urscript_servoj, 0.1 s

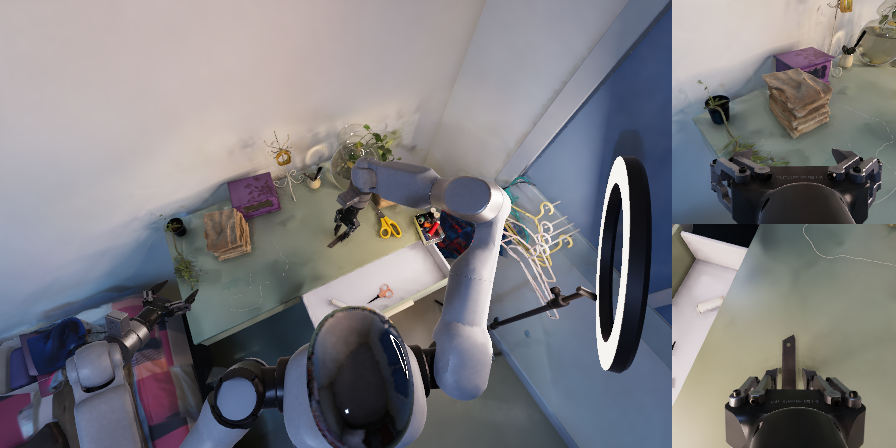R joints 47 75 -108 78 58 9 -60, 463 -18 118, -24 33 -91, 80 61 0, 31. L joints 141 -54 -112 -121 -53 34 51, 302 469 232, 77 -30 -56, -36 -93 1, 102. Camera -16 23 1170, 45 -3 -89, -9 -100 -1
servoj([0.8277, 1.3145, -1.8776, 1.3697, 1.0142, 0.1494, -1.0460]) # right
rq_move(178) # right
servoj([2.4685, -0.9341, -1.9584, -2.1068, -0.9268, 0.5899, 0.8922]) # left
rq_move(0) # left

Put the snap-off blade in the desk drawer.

servoj([0.8244, 1.3149, -1.8783, 1.3692, 1.0122, 0.1498, -1.0428]) # right
rq_move(255) # right
